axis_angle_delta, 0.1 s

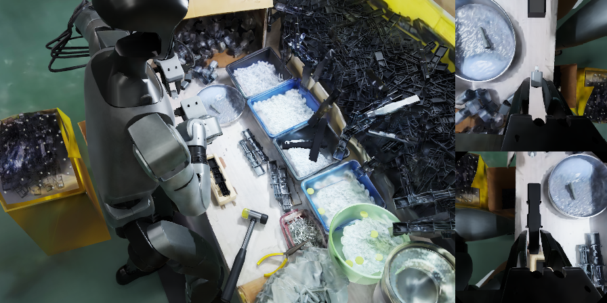R 135 83 55, 0 54 -84, 100 -4 -3, 20. L 138 259 43, -3 -39 -92, -100 5 1, 17. Camera -65 -563 995, 23 51 -83, 91 -41 0

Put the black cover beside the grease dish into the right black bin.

right position: 0.3 -0.2 0.0; rotation: -0.72 -0.70 -0.03 0.7; gripper: 0.0
left position: 0.0 0.0 0.0; rotation: 0.67 -0.62 0.40 0.1; gripper: 0.0
